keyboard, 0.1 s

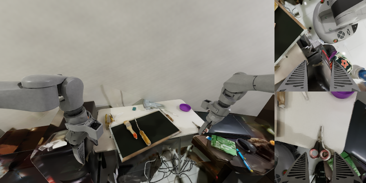R 463 599 526, -6 99 12, 89 0 46, 85. L -216 492 303, 0 100 0, -33 0 -94, 80. Base. Camera 615, 0 50 87, 100 -1 0

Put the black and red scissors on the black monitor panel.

R> a1 L> z2
